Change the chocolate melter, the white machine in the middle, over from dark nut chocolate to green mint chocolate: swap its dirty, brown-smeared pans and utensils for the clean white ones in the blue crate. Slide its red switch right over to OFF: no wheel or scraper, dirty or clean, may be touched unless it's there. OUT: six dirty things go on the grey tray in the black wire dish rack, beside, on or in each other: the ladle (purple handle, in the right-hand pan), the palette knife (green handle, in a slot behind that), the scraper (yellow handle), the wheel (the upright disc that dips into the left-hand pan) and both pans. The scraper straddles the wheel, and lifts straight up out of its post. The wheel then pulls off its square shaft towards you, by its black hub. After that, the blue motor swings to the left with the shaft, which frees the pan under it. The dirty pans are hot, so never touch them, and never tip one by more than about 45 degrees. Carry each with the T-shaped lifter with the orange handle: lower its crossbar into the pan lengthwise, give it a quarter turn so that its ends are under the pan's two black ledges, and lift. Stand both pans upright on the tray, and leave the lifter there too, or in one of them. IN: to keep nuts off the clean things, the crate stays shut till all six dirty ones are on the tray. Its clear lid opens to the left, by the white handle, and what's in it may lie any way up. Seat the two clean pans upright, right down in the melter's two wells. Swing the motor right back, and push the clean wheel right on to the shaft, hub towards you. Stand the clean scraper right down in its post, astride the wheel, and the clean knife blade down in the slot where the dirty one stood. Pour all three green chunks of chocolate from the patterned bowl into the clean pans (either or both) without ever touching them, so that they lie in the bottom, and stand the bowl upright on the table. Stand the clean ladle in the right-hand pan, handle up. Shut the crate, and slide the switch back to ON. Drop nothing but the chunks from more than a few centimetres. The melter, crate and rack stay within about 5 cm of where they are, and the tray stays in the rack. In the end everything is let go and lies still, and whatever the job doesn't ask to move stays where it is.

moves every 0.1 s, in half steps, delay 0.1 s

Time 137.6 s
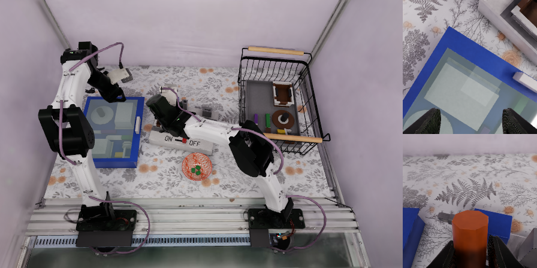C560 R476695403486548587599509511020 L431690403535591522554500416047

R488542521504480502490
R485550503502472499490
R472548489499460498490
R465536486498448497490
R459516488500444500490
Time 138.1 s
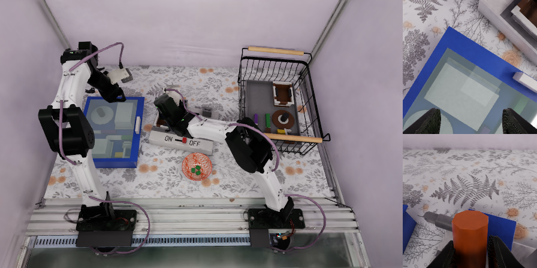C560 R475703405476549584597509523020 L431690403535591522554500416047

R462502493501444502490
R466494490501444504490
R463488487501444504490
R463488483498442504490
R463488480496442501490
